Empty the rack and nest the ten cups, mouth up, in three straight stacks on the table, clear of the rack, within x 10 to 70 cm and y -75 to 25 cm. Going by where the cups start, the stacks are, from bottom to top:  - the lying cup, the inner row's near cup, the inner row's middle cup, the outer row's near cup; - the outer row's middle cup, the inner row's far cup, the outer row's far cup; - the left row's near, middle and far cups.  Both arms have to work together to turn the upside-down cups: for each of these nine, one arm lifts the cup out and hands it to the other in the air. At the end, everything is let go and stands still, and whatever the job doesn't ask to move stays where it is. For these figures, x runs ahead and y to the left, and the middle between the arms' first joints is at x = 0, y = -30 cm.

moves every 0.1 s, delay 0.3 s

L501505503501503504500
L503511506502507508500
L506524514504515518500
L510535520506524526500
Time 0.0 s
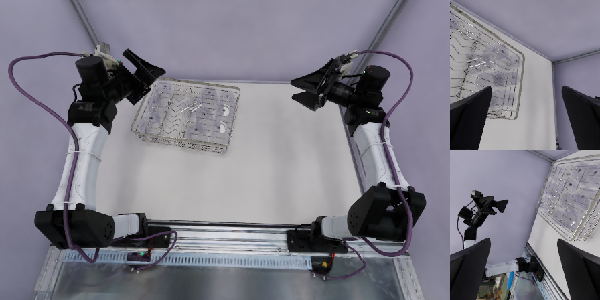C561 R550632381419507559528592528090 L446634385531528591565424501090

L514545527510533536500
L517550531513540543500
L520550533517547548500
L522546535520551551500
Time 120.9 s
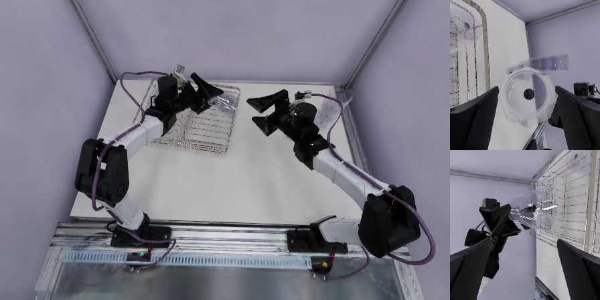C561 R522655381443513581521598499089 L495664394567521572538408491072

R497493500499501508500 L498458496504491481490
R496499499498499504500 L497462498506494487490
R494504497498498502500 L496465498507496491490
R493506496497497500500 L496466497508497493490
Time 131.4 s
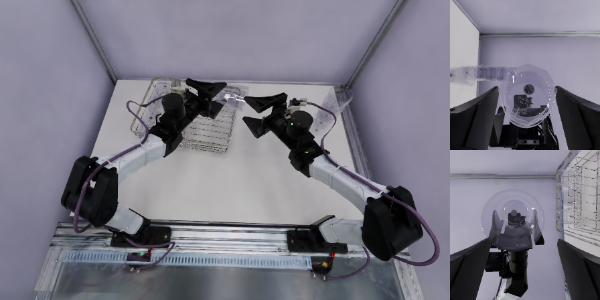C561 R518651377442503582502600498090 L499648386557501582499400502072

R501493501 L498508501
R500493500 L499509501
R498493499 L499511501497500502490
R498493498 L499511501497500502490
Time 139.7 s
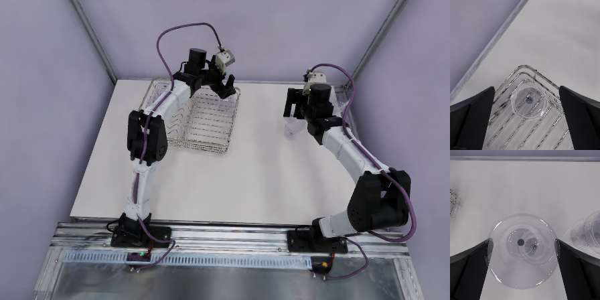C561 R568672399497545589600504501083 L504681430578539549552506414083

R502505499 L500515497496499502500
R500503499 L501512498496499501500
L501507498
L501503499
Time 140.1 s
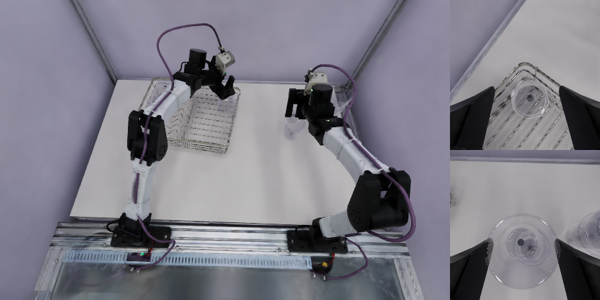C561 R570672400498544590600501501083 L503682429577541549552506415083

hold
hold
hold
R503502500 L500506499
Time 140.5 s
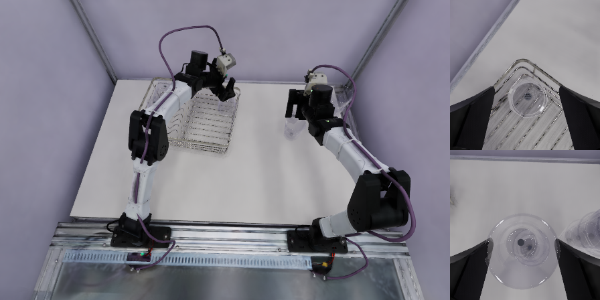C561 R570673400499545589600501501083 L504684429576543549552505415083

R506502500 L500510499498500500500
R511506500 L500520499496500501500
R515509501500501501490 L500527500495500501500
R511511501 L500534500494500502500
R505512501 L500537500494500502500
R499507502 L500531499495500502500
R497503502 L500524499496500501500
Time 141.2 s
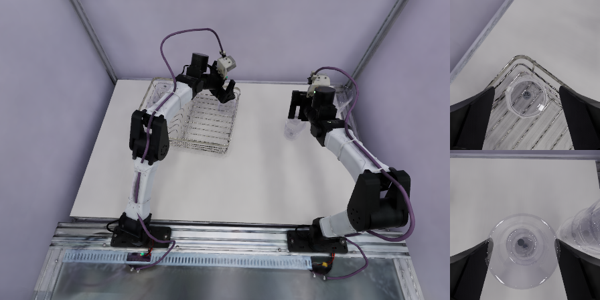C561 R574675399501546589600501498083 L503689429576545547552503415083

R498498503 L500514499
R498496502 L500507500
R498497502 L500504500
R498498501 L500504500
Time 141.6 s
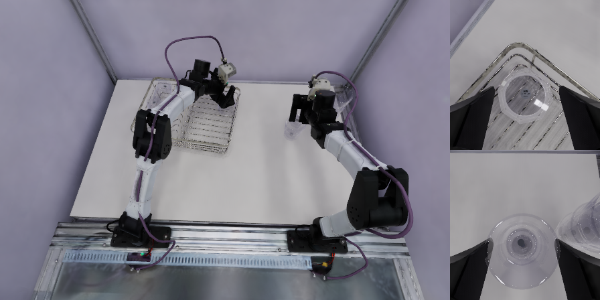C561 R575679399501546589600501498083 L503698429575549545552499415083

R498498501 L500504500
L500503500
L501503500
L501503500
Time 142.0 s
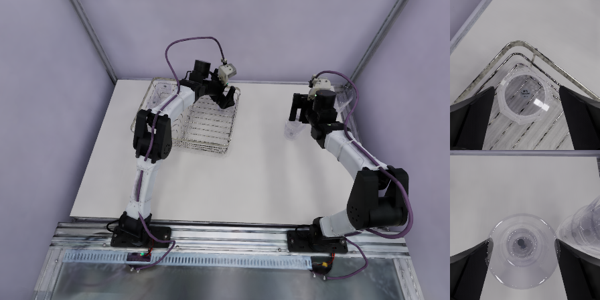C561 R575678400500545589600502499083 L503698429574549545552499415083

hold
hold
hold
hold
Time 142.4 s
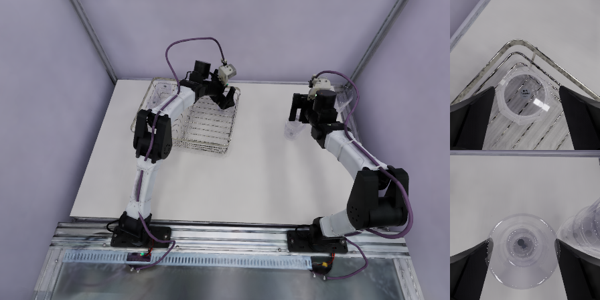C561 R574678400499545589600502500083 L503699429574550545552498415083

hold
hold
R501504500498500500490 L500499499500501500467
R500510501497500499490 L500499499500501500467
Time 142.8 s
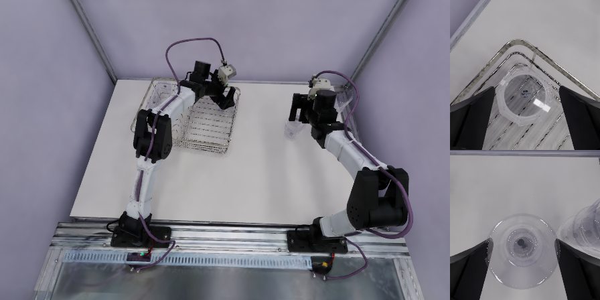C561 R574678400499545589600502500083 L503699429574549545552499415083

R500520502494500499490 L500499499500501500476
R500528502492500499490 L500499499500501500481
R500531502492500499490 L500496499500500500481
R500529502492500499490 L499494498499500500481
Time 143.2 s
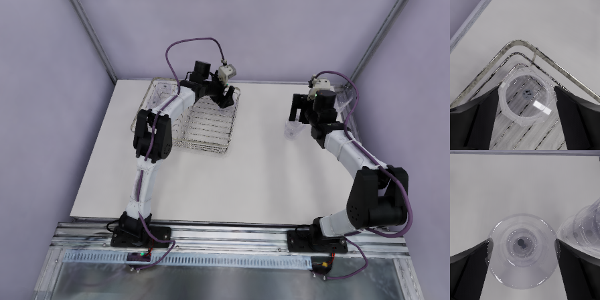C561 R575680400499546589600502500083 L503699429574549545552499415070

R500520501494500499490 L499479498
R500512501497500499490 L498465497
R500506499498501500514 L497444497501501499490
R500506499498501500508 L496428498503500497490
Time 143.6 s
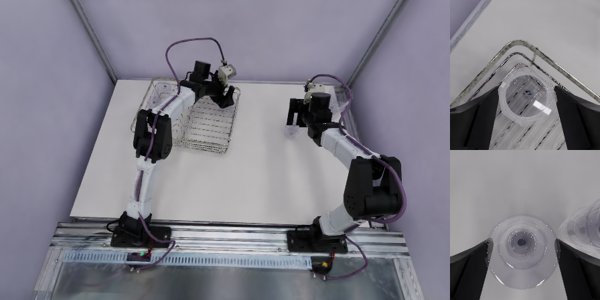C561 R575689401500553585600501500083 L503699429574549545552499415070

R500506498497501500507 L493424496506500492490
R500505498 L490427492508501489490
R500500495 L488433488508500484490
R500494493 L485424489512499480490
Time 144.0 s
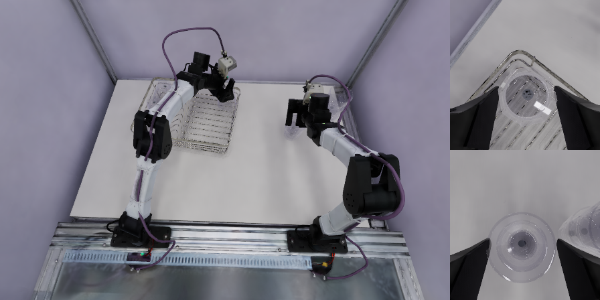C561 R575690401500554584600501500089 L504688429575549545552499415070

R500479488 L486418490511494473490
R500464483 L488415490508491468490
R496451479500500504500 L492417484499486462490
R491445477501501507500 L493420480492483457490
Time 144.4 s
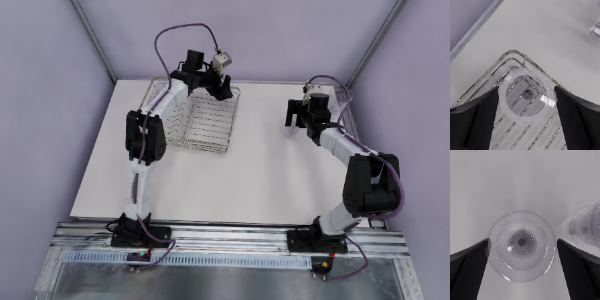C561 R575691401500555583600501500089 L501683424578543544553491416070

R476454475499500519500 L493423472484478452490
R462466474496499530500 L492422466479475447490
R444472471494498545500 L492423462476472444490
R431470469493497555500 L493424460475469442490
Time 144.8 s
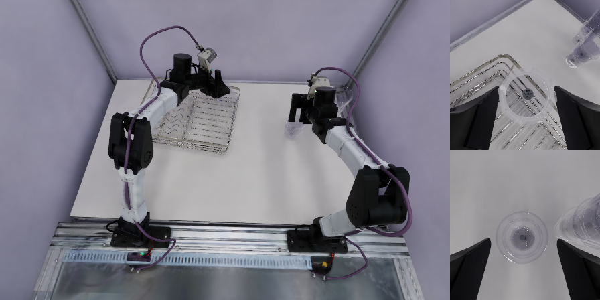C561 R575677398499553585600503499089 L498674418581527552559465427070

R418460467494497565500 L496429459476469443490
R411455464495496570500 L500434457476470444490
R411456464495496572500 L501440462480472449490
R414455466495496572500 L497445468482473454490
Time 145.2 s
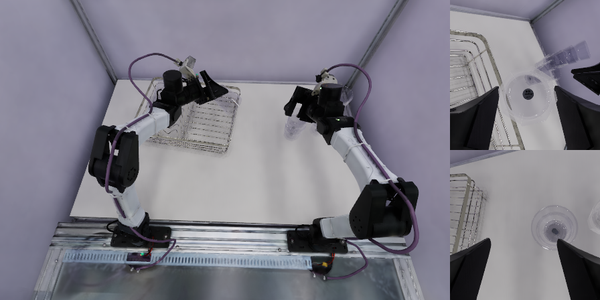C561 R563669393481549585592538498089 L496667403573515567550422463070

R424453472496497567500 L493452481489478464490
R434450477497498563500 L489459490493482473490
R452453483499499550500 L487465500499486482490
R468458488500500540500 L487470503502489488490
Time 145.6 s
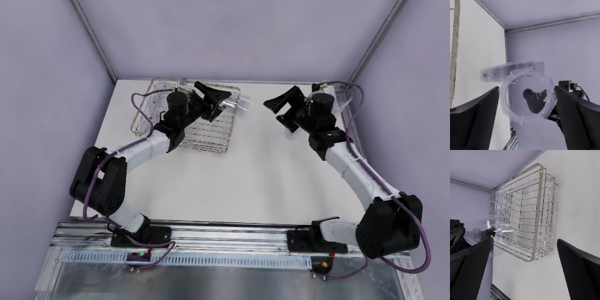C561 R539661384454530584553585499089 L502659388561510579520402497070

R485470494501502526500 L489473502504492492490
R494484498500502516500 L491474500506494494490
R498495499498502508500 L492474499506496495490
R497502498498501504500 L493474498507496495490
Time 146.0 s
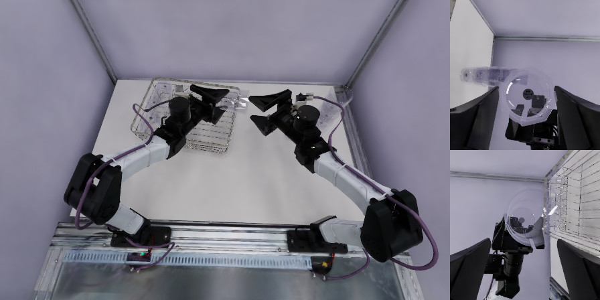C561 R523650379443506582510599500089 L501656387553509584506400508070

R497505497497500502500 L494474498507497495490
R496506497498500502500 L496479499506498496490
R496506497 L498488500503499498490
R498505498 L500498501
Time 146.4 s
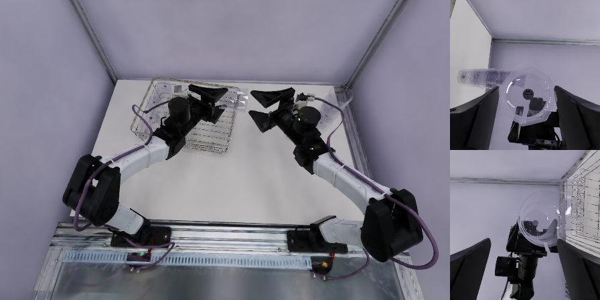C561 R523646380445499583501600502089 L500654387551507586503400507070

R499502499 L501502501
L501502501
L501502501
L501502501
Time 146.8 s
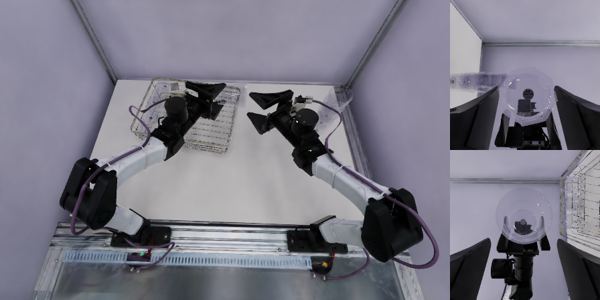C561 R522648379444500583499600500089 L499649386550502587500400502070

L501502501
L501502501
L501502501
L501502501
L501502501
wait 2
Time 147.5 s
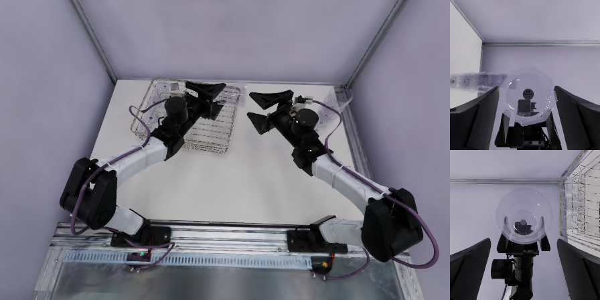C561 R522648379445500583499600500089 L499649386550502587500400502070

hold
hold
hold
R500501500
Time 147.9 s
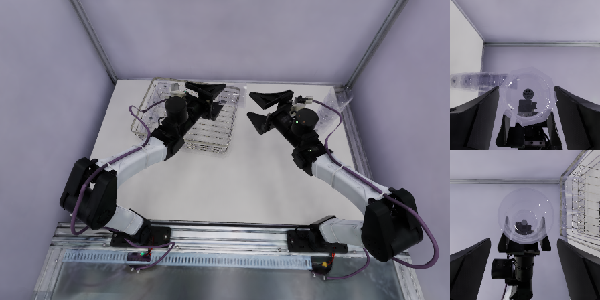C561 R522648379445500583499600500089 L499649386550503587500400503070

R500502501
R495502507
R489502514
R483502524
R479495530
R481484529503500501500
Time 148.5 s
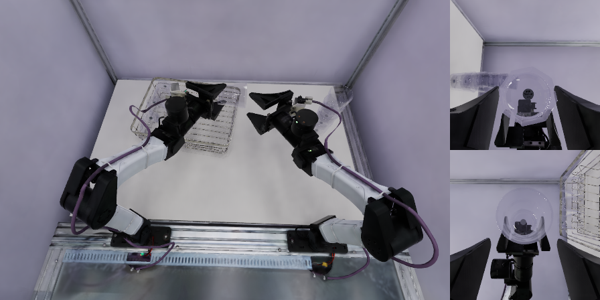C561 R521649380445500583500600499089 L499649387550503587500400503070

R483484525503500501500 L506496494502504500490
R490488515 L507496493502505500490
R496491509 L503495496502503500490
R499491505 L498495500
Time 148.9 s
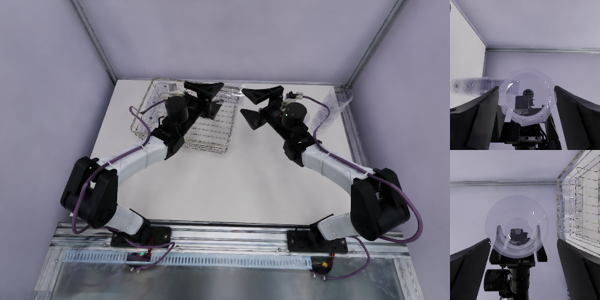C561 R516652387444502583500600498089 L497651388547504588501400504070

R499491504 L497495501
R499491504 L496495502
R499491504 L496495502
R499492504 L496496502
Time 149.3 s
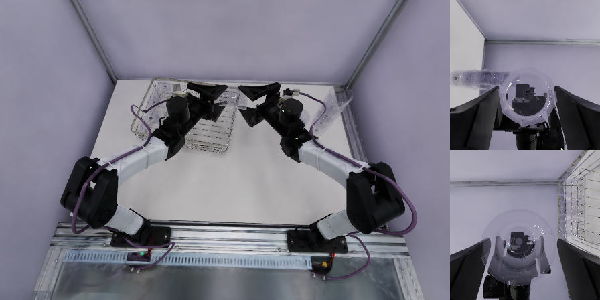C561 R514651389443502582500600498089 L500651386551504586501400504070

R500494503 L497498502
R500498501 L497498501
L498499501
R500502500
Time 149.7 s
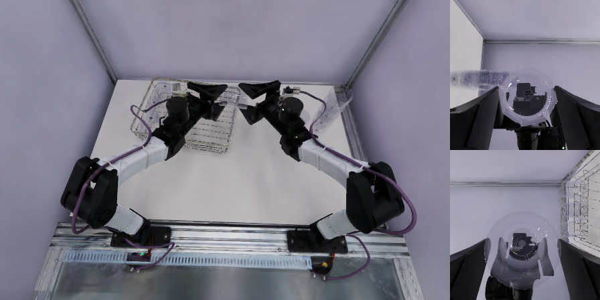C561 R514649390444500583499600499089 L500650386551503586500400503070

hold
hold
hold
hold
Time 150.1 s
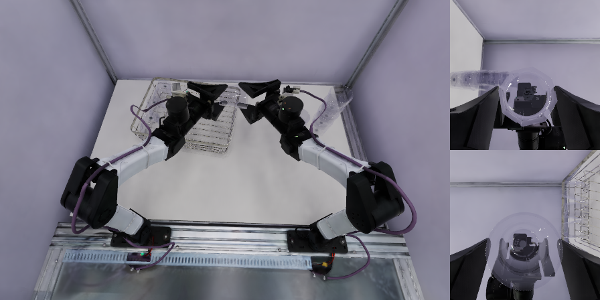C561 R514649390444500583499600499089 L500650386551503586501400503070

hold
R500499500500500500479
R500499500500500500479
R500500500500500500484
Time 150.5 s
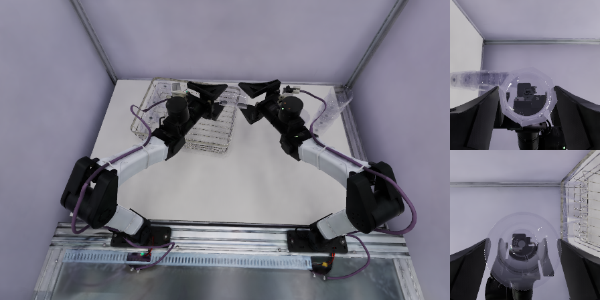C561 R514649390444501583500600499089 L500650386551503586501400503070

R500499500500500501487
R500499500500500501487 L500501499500500500514
R500499500500500501487 L499501499500500500513
L500501499500500500512
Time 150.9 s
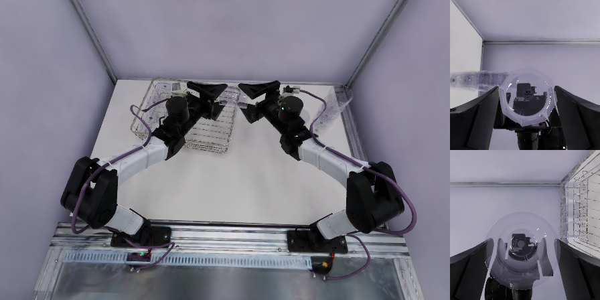C561 R514649390444501583500600499082 L500649386551502586500400502070

R500498500 L500503500
R501498500 L500505501
R501498500 L500505501
R501498500 L501505501
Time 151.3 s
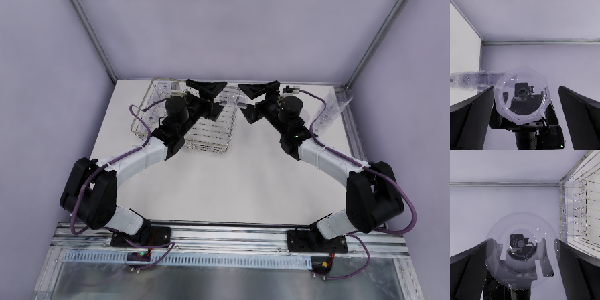C561 R514650390444502583500600498082 L500648386551501586500400502082

R502498500 L499505500
R503498500 L498505500
R509498500 L491505497
R514498499501500500490 L485505495
R529499500502500492490 L474508493498499505500
R544501502502501484490 L469513491497499510500
R559503504503502469490 L463524494494498522500
R566504504504502458490 L460536496491497533500
R568504504505501446490 L453554500487495547500
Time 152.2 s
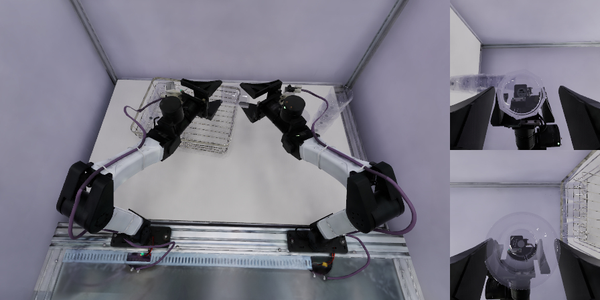C561 R517649391444502583502600499082 L494646386548500587500400500082

R570508502504500438490 L447561502484493556500
R571520501502500431490 L438563502483492564500
R572531500500501428490 L430566500482490569500
R569540501499502429490 L423569499482488572500
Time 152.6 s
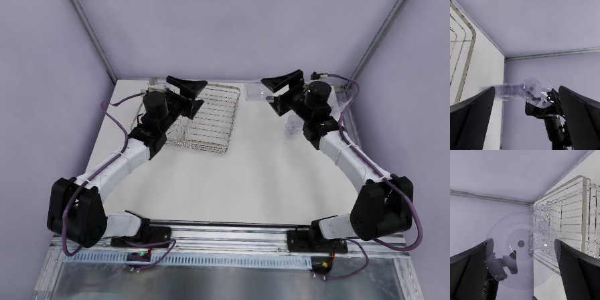C561 R538647396455516588537593501082 L480649387540512591526403501082

R567546504498503431490 L418571499481487574500
R559544505498504439490 L419569500481487572500
R553535505499504447490 L420564501481487569500
R540522503501503462490 L429552499483488561500
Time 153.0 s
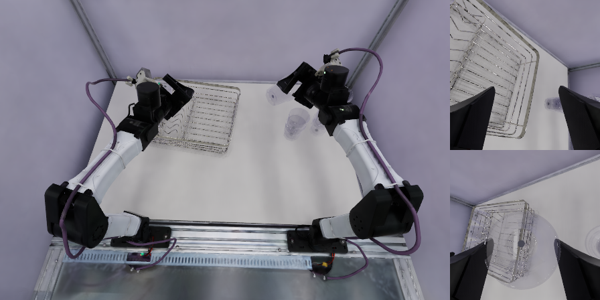C561 R556649398473535590584555503082 L461660390515534593574434512082

R528516500500502474490 L436545497485489553500
R516512499499501485490 L452536496488492539500
R510507500500500491490 L465528496491494528500
R506506500500500495490 L478519497493496517500
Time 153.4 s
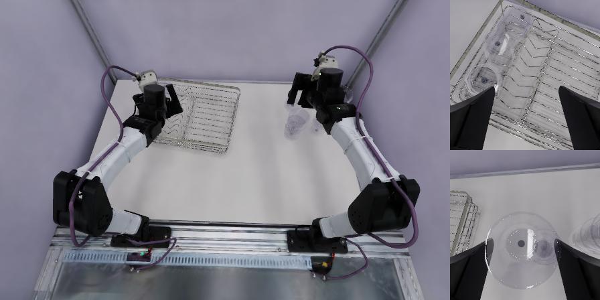C561 R568657399495544590599512500082 L441673392481541589596489526082

R505506499499500496490 L487517497495497511500
R504507499499500497490 L492519496494498507500
R504507498499500497490 L494521495493498505500
R504507498 L495523494493498504500
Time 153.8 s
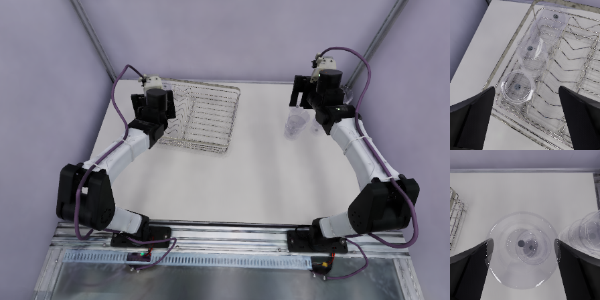C561 R570658399498544590600504500082 L432676393466536587594514531082

R503505499 L496524494492498503500
R502500500 L496522495493499502500
R502497501 L498515496495499501500
R501497500 L499507496
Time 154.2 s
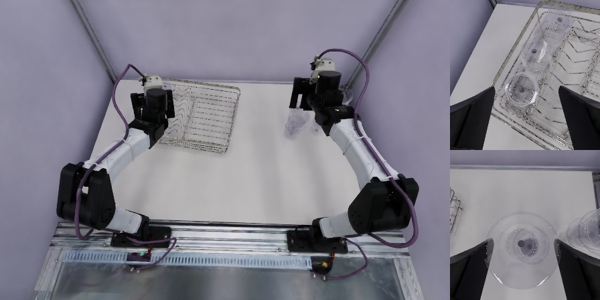C561 R570660399499546589600502500082 L430676393464535586593517532082

R501498500 L499503497
R501498500 L499502498
hold
hold
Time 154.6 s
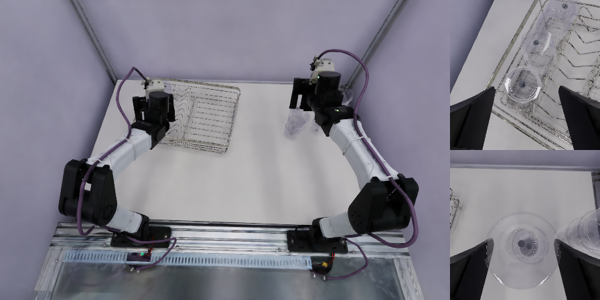C561 R570660399499545589600501500082 L430681392463538584593520532082

hold
hold
hold
hold
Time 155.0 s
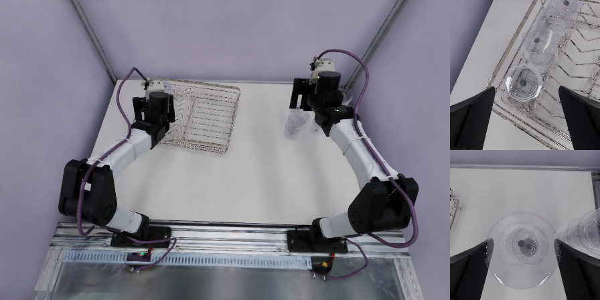C561 R570660399499545589600501500082 L430681392462539584592521532082

hold
R503499500 L499499502
R506500500 L498499503
R510505500 L497498505
R511510500 L497498507
R507514500 L497503508499502500500
R502515499 L498506509498502500500
R497509500501497500490 L498514510496503501500
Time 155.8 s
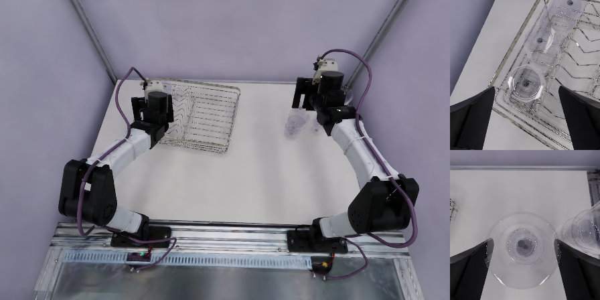C561 R574661399502545589600501498082 L428681392461539583592521533082

R495504500501497501490 L497520511495503501500
R495500500501497501490 L496524512494503501500
R495500500 L496525512494503501500
R496500499 L498519512495504501500
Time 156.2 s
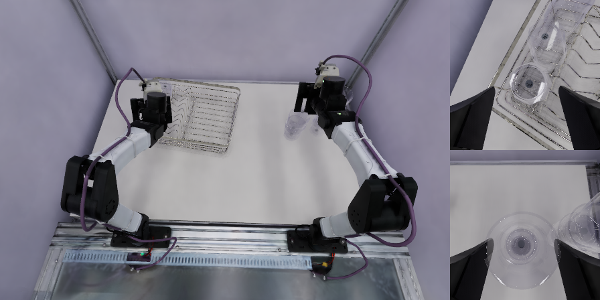C561 R576665399502546589600501497082 L426686392460543581591523533082

R496501499 L500513511497504500500
R497501499 L502503510500504500500
R498501499 L503499509501504500500
L504498507500503500500
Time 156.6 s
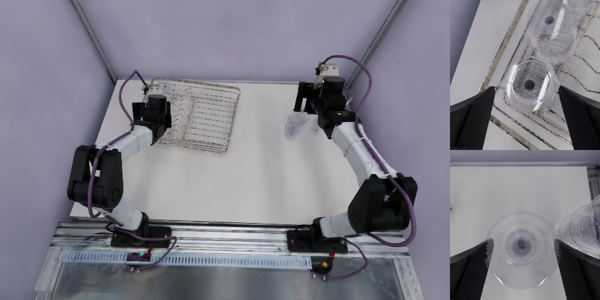C561 R576665399501546589600502498082 L423695393459549577591527531082

L504498507500503500500
L504498507
L504497506501503500500
L503497506
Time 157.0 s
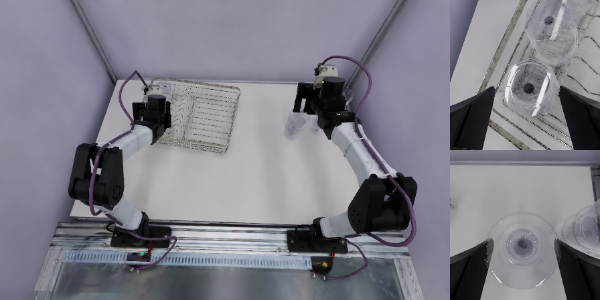C561 R575666399499546589600502500082 L423696394459550577591527531082

L503497505
L502497504
L501496503
L500495503
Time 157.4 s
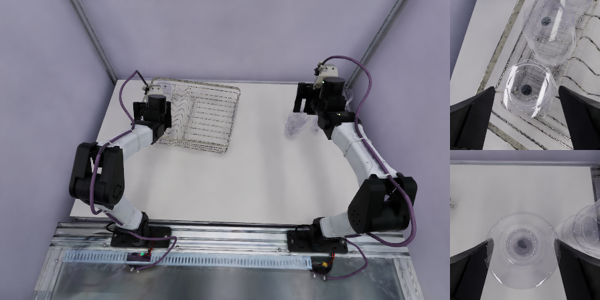C561 R575666399499546589600502500082 L423696395461550577592528529082

L500494502
L500495502
L500496501
L500497501
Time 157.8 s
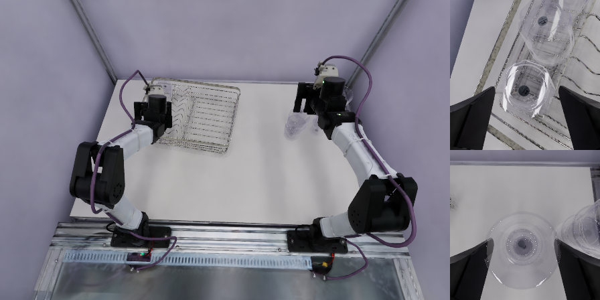C561 R575665399499546589600502500082 L424697395462550577592528527082

L500497501
L500497500
L499498500
L499498500
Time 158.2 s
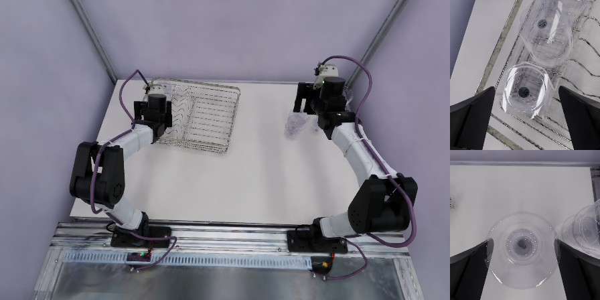C561 R575665399499546589600502500082 L424696396462550578592527528082

L499498500
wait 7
R500505501499501499490 L500499499500500500468
R500511502498501499490 L500498499500500500468
R500522504495501499490 L500498499500500500477
R498533506492500499490 L500499499500500500480
R498539508490500499490 L501496499500500500480
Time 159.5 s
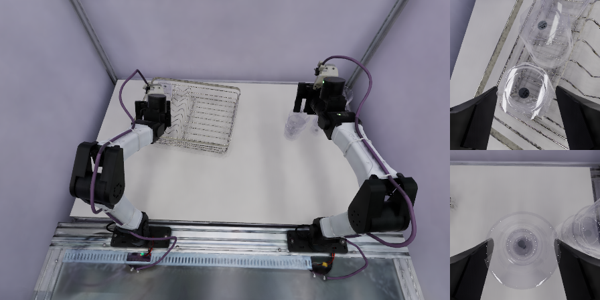C561 R575665399500546589600502500082 L424696396462549578592527528072

R498544508488500499490 L502494499500500500480
R498535506491500499490 L506479498
R498524504493500499490 L509466498
R498514502496500500514 L510448498
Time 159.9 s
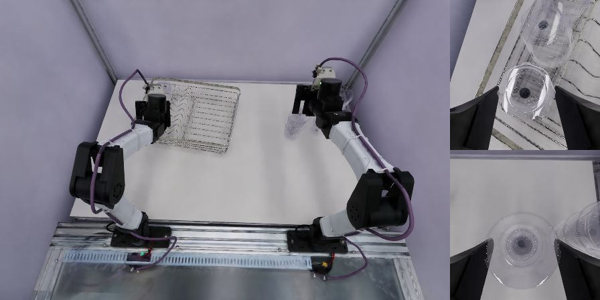C561 R575671400500550587600501499082 L424696396461550578592528528071

R498510501497500500509 L511438496
R498510501497500500508 L506438494
R498511501497500500500 L503445492497499501490
R498506498496500500500 L502460489494499500490
